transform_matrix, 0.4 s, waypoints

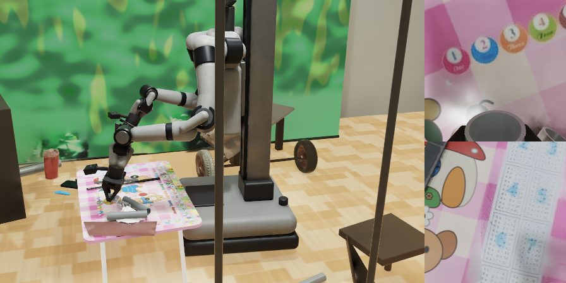R 474 -84 137, 52 23 -82, 41 -91 0, 89. L 499 287 61, 26 -7 -96, -17 -98 3, 25. Base. Camera 332 1915 857, -12 -93 -34, -99 13 0
right matrix: 0.752 0.407 0.518 0.474 0.334 -0.914 0.232 -0.084 0.568 -0.001 -0.823 0.137; gripper: 0.089
left matrix: 0.951 -0.173 0.256 0.499 -0.160 -0.984 -0.074 0.287 0.264 0.029 -0.964 0.061; gripper: 0.025
base: 0.000 0.000 0.000

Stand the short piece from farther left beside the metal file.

right matrix: 0.754 0.405 0.517 0.474 0.333 -0.914 0.232 -0.084 0.566 -0.003 -0.824 0.137
left matrix: 0.749 -0.256 0.611 0.413 -0.161 -0.965 -0.207 0.191 0.642 0.057 -0.764 0.073; gripper: 0.000
